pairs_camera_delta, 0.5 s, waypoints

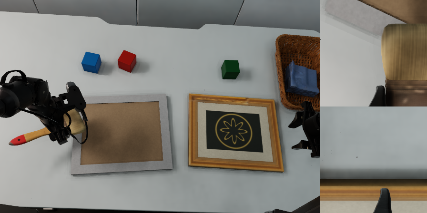R 416 92 851, -22 41 89, -5 90 -43, 63. L -289 53 802, -4 41 91, 47 81 -34, 74. Camera 852, 6 -42 -91

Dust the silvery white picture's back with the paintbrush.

R: position x=+0 y=+0 z=+0 rotation rx=+0.0 ry=+0.0 rz=+0.1 grip=+1 | L: position x=+4 y=+79 z=-29 rotation rx=-3.7 ry=-6.3 rz=+1.8 grip=-40
